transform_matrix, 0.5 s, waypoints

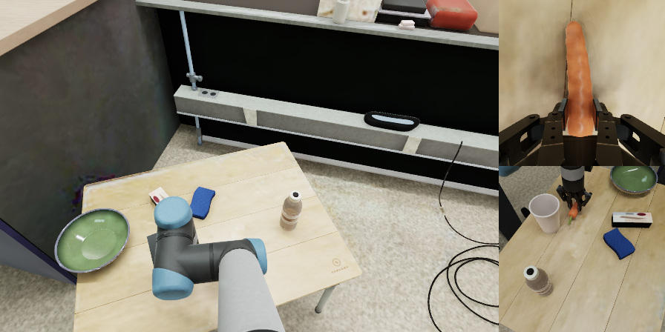R 476 179 36, 0 0 -100, 92 39 0, 28. Camera 163 40 825, 66 -4 -75, -3 -100 3
matrix: -0.386 0.923 0.003 0.476 0.923 0.386 0.003 0.179 0.002 0.004 -1.000 0.036; gripper: 0.028

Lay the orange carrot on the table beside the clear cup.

matrix: -0.393 0.919 -0.004 0.476 0.919 0.393 0.004 0.181 0.005 -0.002 -1.000 0.030; gripper: 0.058
